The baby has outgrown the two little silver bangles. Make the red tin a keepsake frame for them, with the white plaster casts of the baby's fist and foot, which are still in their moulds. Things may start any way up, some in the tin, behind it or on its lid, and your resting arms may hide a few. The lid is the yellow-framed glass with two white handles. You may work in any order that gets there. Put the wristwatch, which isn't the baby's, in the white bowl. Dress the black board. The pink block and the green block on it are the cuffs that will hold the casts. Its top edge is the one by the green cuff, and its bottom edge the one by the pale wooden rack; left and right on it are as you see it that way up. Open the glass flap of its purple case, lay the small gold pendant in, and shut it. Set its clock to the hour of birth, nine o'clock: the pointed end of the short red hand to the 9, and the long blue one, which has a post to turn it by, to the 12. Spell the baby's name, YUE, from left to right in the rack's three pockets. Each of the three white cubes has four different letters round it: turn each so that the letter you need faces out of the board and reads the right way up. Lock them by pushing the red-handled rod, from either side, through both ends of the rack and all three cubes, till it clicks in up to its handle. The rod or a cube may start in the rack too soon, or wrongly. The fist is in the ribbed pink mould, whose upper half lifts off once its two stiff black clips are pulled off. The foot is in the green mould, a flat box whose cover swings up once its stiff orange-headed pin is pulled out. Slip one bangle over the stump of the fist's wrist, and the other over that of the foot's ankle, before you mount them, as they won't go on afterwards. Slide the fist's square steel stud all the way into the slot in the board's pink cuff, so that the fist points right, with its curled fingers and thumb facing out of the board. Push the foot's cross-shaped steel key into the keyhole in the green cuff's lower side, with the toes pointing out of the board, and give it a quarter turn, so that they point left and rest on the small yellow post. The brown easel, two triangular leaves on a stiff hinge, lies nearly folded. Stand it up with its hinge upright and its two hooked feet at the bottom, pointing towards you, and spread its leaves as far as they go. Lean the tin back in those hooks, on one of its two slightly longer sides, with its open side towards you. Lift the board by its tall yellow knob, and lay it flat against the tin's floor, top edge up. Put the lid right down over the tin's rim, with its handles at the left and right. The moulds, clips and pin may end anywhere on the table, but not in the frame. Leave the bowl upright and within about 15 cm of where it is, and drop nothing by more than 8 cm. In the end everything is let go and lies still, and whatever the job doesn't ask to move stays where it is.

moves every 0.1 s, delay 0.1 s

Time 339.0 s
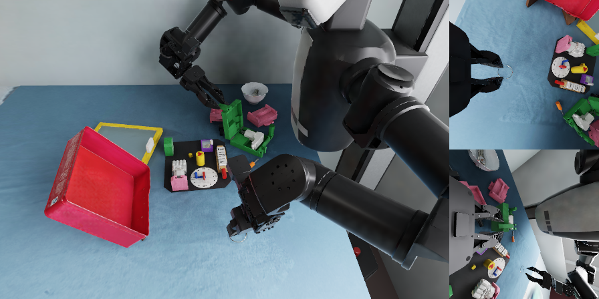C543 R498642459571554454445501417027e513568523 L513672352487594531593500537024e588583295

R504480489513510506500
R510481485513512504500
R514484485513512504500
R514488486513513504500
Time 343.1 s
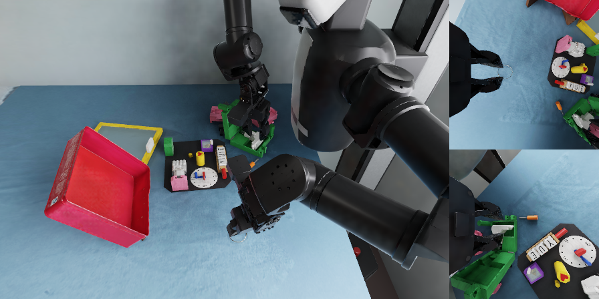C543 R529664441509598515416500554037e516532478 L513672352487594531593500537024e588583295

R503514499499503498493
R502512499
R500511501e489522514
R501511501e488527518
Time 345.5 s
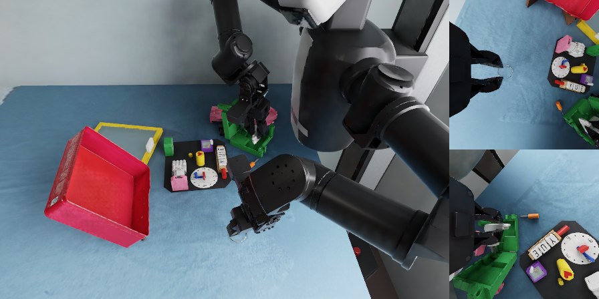C543 R529664443509598515417500556018e507548494 L513672352487594531593500537024e588583295

R494497489494496504490
R488495478488492507490
R487493472487490509490
R487493472488490509490
R488493472488490509490e500507509
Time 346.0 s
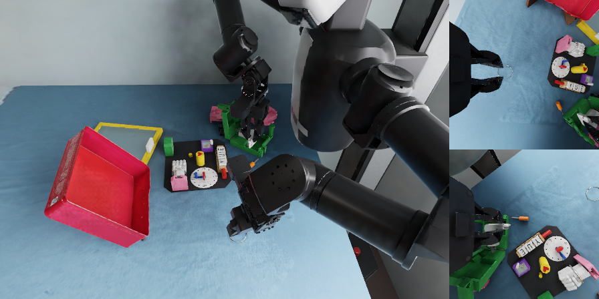C543 R524662434498600501412498547018e508549498 L513672352487594531593500537024e588583295

R487493473488490510490e499508510
R488493474489489511490
R488492474490489511490
R488492475490489511490
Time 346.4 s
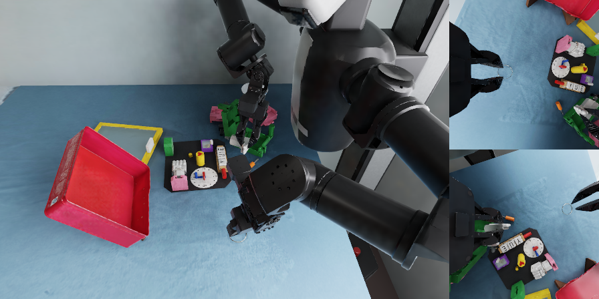C543 R518659423484597483406490533018e507551500 L513672352487594531593500537024e588583295

R487492476491488511490
R489492478492488511490
R488492479492488512490
R489492480492487511490
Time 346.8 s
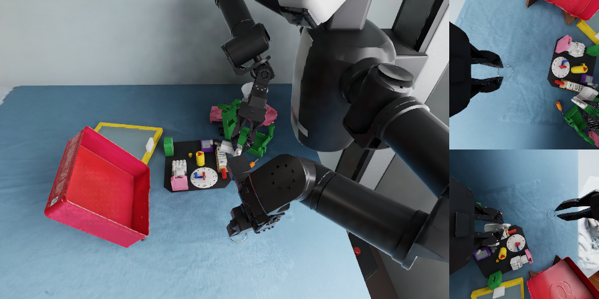C543 R512656414471590467405477519018e507552501 L513672352487594531593500537024e588583295

R489492481493487511490
R489492484494488512490
R490493485494487511490
R490494488495486511490
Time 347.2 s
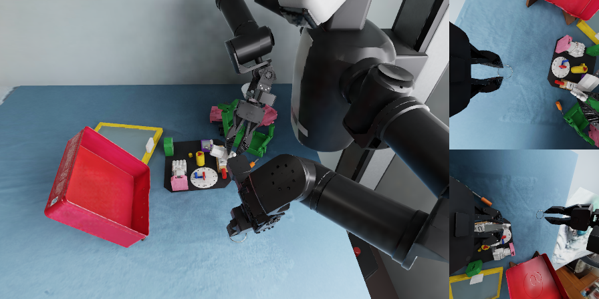C543 R506652406464580452408461504018e507554503 L513672352487594531593500537024e588583295

R489493489495487511490
R491494491495487510490
R491494492495486510490
R492494494495486510490
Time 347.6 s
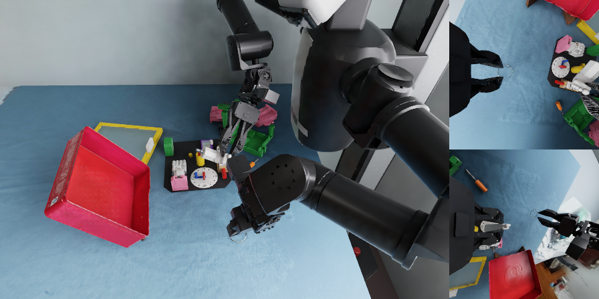C543 R501649400463569438417446489018e508556508 L513672352487594531593500537024e588583295

R492494496495486510490
R493495498495486510490
R492495500495486509490
R492496502495486509490
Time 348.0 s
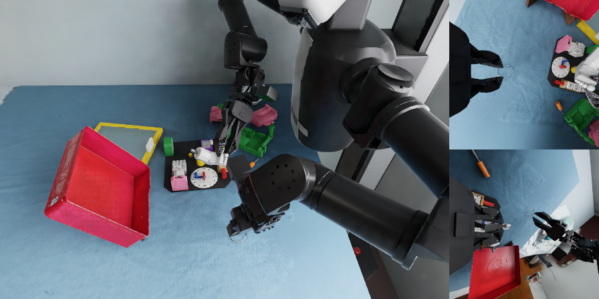C543 R498646398469558425429433477018e511557516 L513672352487594531593500537024e588583295

R490496504495486509490
R492497505496486508490
R491496507495486509490
R494498505497492505490
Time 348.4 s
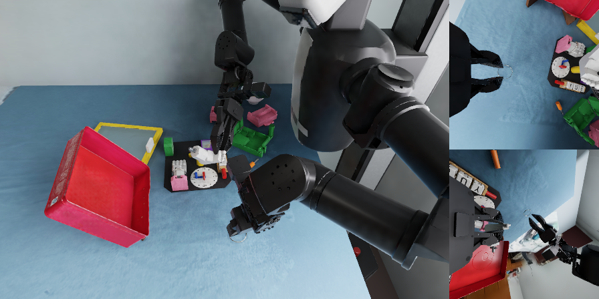C543 R496643398480548415445422470018e514559522 L513672352487594531593500537024e588583295

R495503504
hold
R502500500
R502499500
R502500500
hold
R502499499
R502499499
hold
R502499499
R502499499
hold
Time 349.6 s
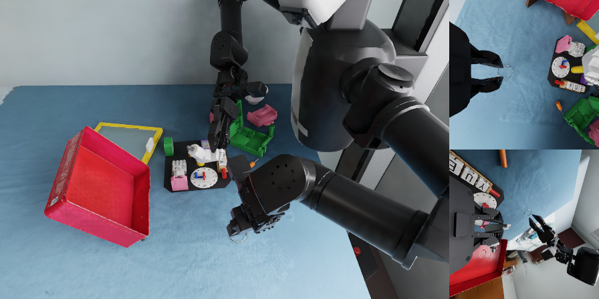C543 R494643399482546413448421468018e515559524 L513672352487594531593500537024e588583295

hold
hold
L500504501500500500536
L499507502500500500536
L499509503501501499527
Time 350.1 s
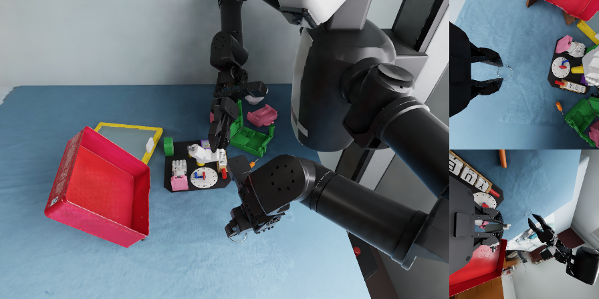C543 R495643399482546413448420468018e515559524 L512672352487594531593501537041e587583295

L500509502501501499510
L500506500
L500505501
L499506501
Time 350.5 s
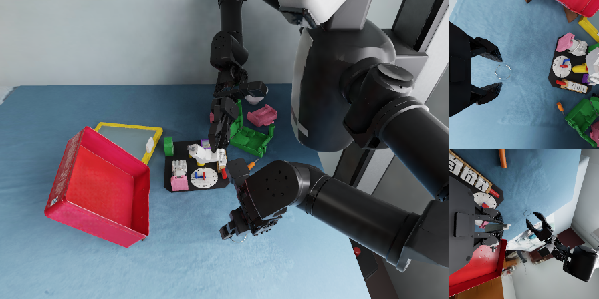C543 R495643399482546413448420468018e515559524 L512675353488594532593500536059e586583295

L500507502
L500506501
L501505501
L501505501
